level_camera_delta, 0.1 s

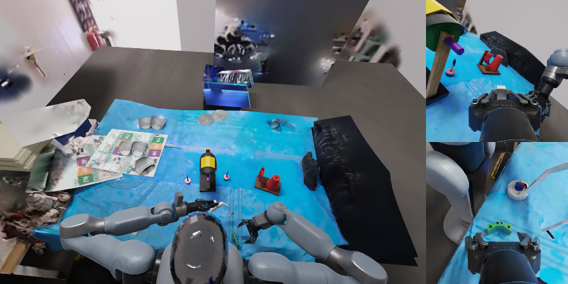R 192 1169 257, -48 87 -15, -30 0 95, 82. L 50 1054 396, 88 36 30, 45 -50 -74, 20. Camera 1242, 2 79 62, 100 -3 0

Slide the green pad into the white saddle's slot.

R497506499500500500501 L500500500500500500487
